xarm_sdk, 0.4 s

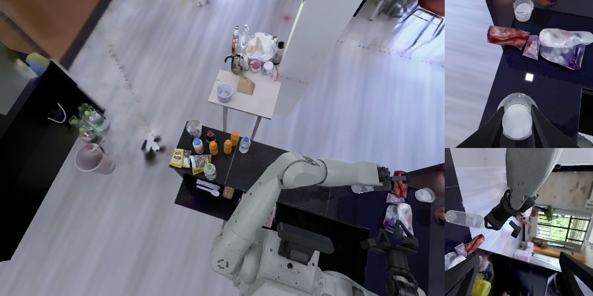R 274 -319 484, 94 0 -35, 35 0 94, 90. L 518 -426 256, 17 -63 -76, -97 -23 -2, 29. Camera 117 264 1340, 29 9 -95, 30 -95 0
right.set_servo_cartesian([274.4, -318.8, 484.2, 110.6, -0.1, 89.8])
right.set_gripper_position(846)
left.set_servo_cartesian([518.1, -426.0, 256.0, -178.7, -40.6, -77.3])
left.set_gripper_position(277)

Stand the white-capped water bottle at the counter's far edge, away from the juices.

right.set_gripper_position(843)
left.set_servo_cartesian([526.3, -433.0, 242.0, -177.1, -41.1, -77.9])
left.set_gripper_position(0)
